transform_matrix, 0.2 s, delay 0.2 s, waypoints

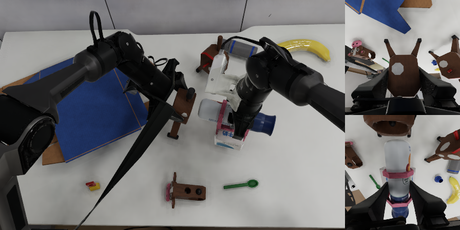R 294 -130 139, 2 11 -99, 96 -28 -1, 48. L 324 1 129, -19 -55 -81, 96 -28 -3, 62. Camera -11 -21 851, 40 5 -92, 1 -100 -5
right matrix: 0.283 0.959 0.021 0.294 0.952 -0.284 0.115 -0.130 0.116 -0.013 -0.993 0.139; gripper: 0.048
left matrix: 0.213 0.959 -0.187 0.324 0.783 -0.282 -0.555 0.001 -0.585 -0.028 -0.811 0.129; gripper: 0.062

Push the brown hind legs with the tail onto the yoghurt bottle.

right matrix: 0.272 0.962 0.034 0.296 0.954 -0.274 0.124 -0.127 0.128 -0.001 -0.992 0.144; gripper: 0.005
left matrix: 0.218 0.963 -0.160 0.329 0.781 -0.271 -0.562 0.000 -0.585 -0.003 -0.811 0.136; gripper: 0.021
